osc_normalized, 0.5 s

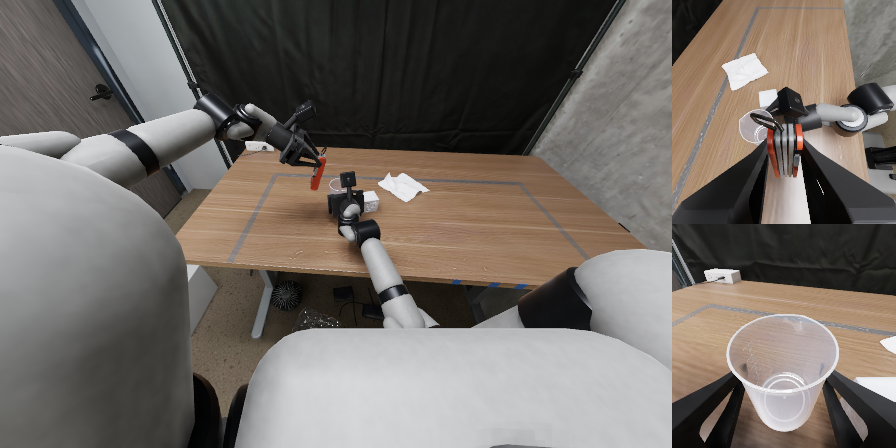R 648 36 60, 95 23 -22, 23 -97 1, 70. L 584 106 224, 9 -79 -61, -100 -7 -6, 30. Base. Camera 63 58 513, 70 -1 -72, 0 -100 1

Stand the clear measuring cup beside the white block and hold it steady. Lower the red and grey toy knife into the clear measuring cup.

[0.002, 0.020, -0.017, 0.005, -0.003, 0.006, -0.38, 0.249, -0.187, 0.013, -0.303, 0.016, 0.055, 0.50, 0.000, 0.000, 0.000]
